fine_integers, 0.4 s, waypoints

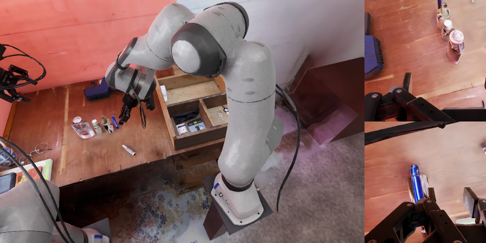R 468 49 101, -2 55 -83, -96 22 17, 39. L 595 345 282, -9 -58 -81, -93 34 -14, 88. Camera -199 0 857, 57 -23 -79, -38 -92 0
46770,4866,10128,-16509,21751,6740,3941,59509,34544,28244,14675,-21990,6371,8760

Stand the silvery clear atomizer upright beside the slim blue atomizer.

42908,5118,9904,-14963,27434,3876,3889,59498,34549,28227,14668,-21987,6370,8729
